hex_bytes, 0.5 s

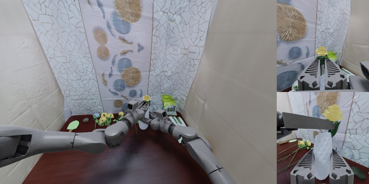R 35 528 569, -63 25 74, 76 0 65, 74. L 54 425 582, 50 8 86, 86 -5 -50, 17. Base. Camera 647, 0 50 87, 100 1 0

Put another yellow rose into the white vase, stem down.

8008008008008008006BF7F67E46A68147ED7ECD88800800800
